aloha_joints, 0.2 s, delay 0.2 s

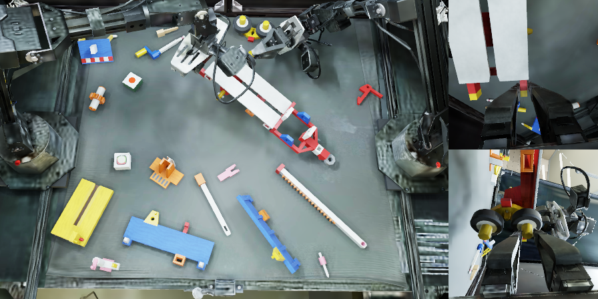R joints -58 43 10 -92 -99 -69, 224 -66 111, -63 77 9, -16 -25 96, 14. L joints 22 18 -7 0 79 57, 170 70 134, -1 3 -100, -81 58 2, 10. Camera -362 5 993, 35 0 -93, 1 -100 0
[0.388, 0.307, -0.122, 0.000, 1.387, 0.991, 0.17, -1.009, 0.756, 0.178, -1.598, -1.721, -1.210, 0.24]

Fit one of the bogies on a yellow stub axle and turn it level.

[0.388, 0.307, -0.123, 0.000, 1.387, 0.991, 0.00, -0.995, 0.752, 0.188, -1.587, -1.714, -1.206, 0.00]
